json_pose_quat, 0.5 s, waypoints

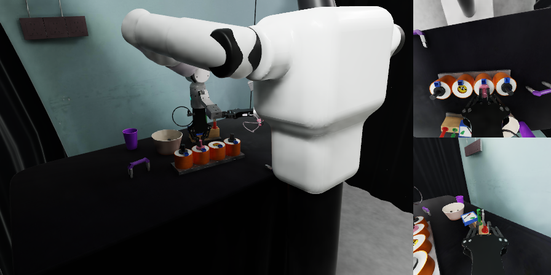R 603 -154 121, 68 72 -14, 73 -68 1, 26. L 431 64 92, -7 1 -100, 5 100 1, 15. Camera -438 532 525, 80 -46 -39, -50 -87 -1
{"right": {"position": [0.603, -0.154, 0.121], "rotation": [0.258, -0.691, -0.303, -0.603], "gripper": 0.026}, "left": {"position": [0.431, 0.064, 0.092], "rotation": [0.033, -0.025, -0.999, -0.005], "gripper": 0.015}}

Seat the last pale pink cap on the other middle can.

{"right": {"rotation": [0.258, -0.691, -0.304, -0.603], "gripper": 0.027}, "left": {"position": [0.429, 0.064, 0.090], "rotation": [0.032, -0.026, -0.999, -0.005], "gripper": 0.030}}
